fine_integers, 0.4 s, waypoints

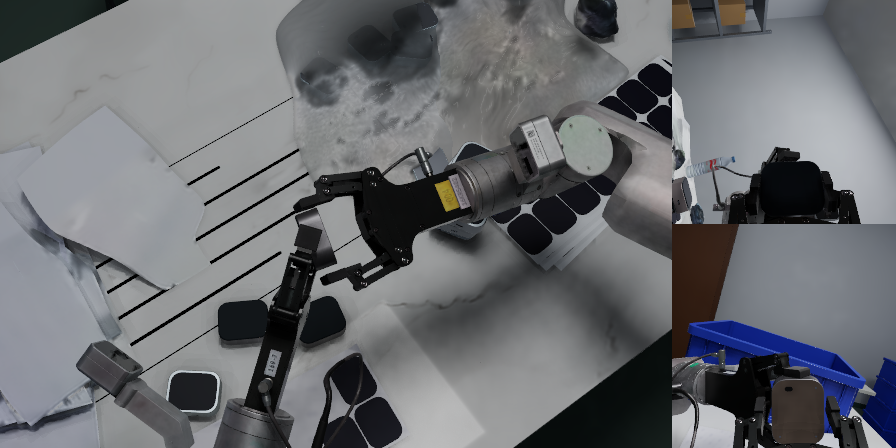R 397 -63 278, 5 97 22, 94 -12 31, 58. L 397 -45 277, 65 -69 33, -28 19 94, 58. Camera 155 65 864, 38 -21 -90, -49 -87 0
39730,-6292,27809,-9429,-12364,-16042,5762,39650,-4455,27747,11944,4228,7255,5760

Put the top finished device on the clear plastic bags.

39677,-6830,27882,-9432,-12347,-16057,6168,39697,-3999,27711,11958,4212,7285,1642
